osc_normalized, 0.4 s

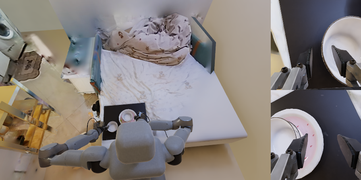R 411 -47 144, 52 4 -86, -32 -92 -23, 49. L 369 294 62, 47 -24 -85, -17 -97 18, 31. Camera -83 -5 1455, 54 -3 -84, -9 -100 -2

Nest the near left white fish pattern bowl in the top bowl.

[0.000, -0.015, 0.001, -0.002, -0.003, -0.004, -0.01, 0.002, -0.003, 0.008, -0.007, 0.001, -0.007, 1.00]
